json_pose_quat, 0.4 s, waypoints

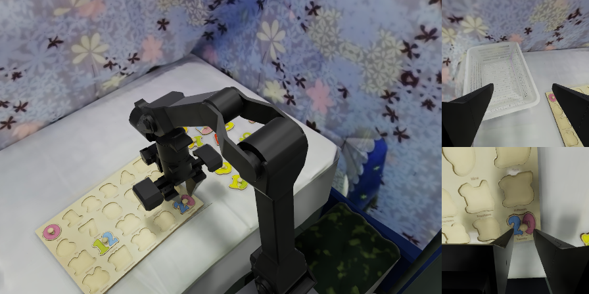R 292 -206 40, -3 -1 -100, 1 -100 1, 27. L 353 231 289, 77 -1 -64, 0 -100 1, 86. Camera -126 -18 698, 55 -38 -74, -60 -80 -3
{"right": {"position": [0.292, -0.206, 0.040], "rotation": [0.005, 1.000, 0.004, -0.013], "gripper": 0.027}, "left": {"position": [0.353, 0.231, 0.289], "rotation": [0.006, 0.905, 0.002, 0.425], "gripper": 0.086}}

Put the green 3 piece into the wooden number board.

{"right": {"position": [0.412, -0.311, 0.058], "rotation": [0.024, 0.983, -0.168, 0.075]}}
